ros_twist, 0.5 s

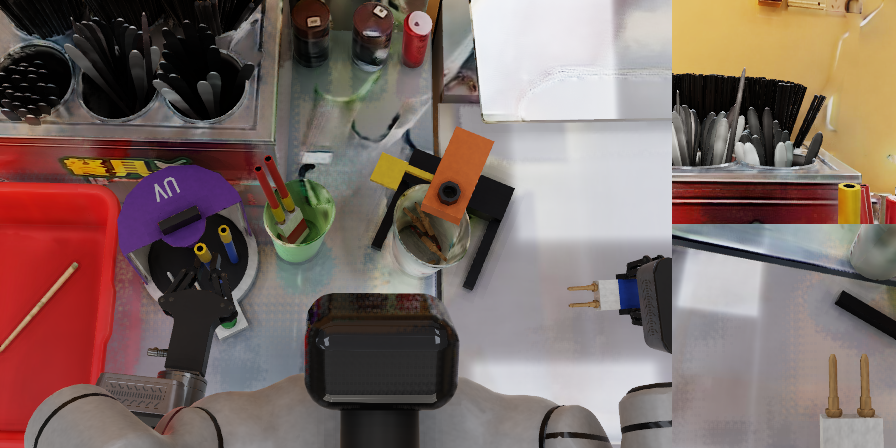R 224 -340 113, 21 26 -94, 97 5 23, 37. L 239 188 212, 98 -14 -11, -13 -99 6, 11. Camera -62 38 1220, 33 0 -95, -1 -100 0

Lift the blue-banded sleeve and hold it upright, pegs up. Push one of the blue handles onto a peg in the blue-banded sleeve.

right_twist: {linear: {x: -0.009, y: 0.070, z: 0.032}, angular: {x: 0.35, y: 0.02, z: -0.55}}
right_gripper: {position: 0.000}
left_twist: {linear: {x: 0.029, y: -0.074, z: 0.081}, angular: {x: -0.31, y: -0.03, z: -0.19}}
left_gripper: {position: 0.000}
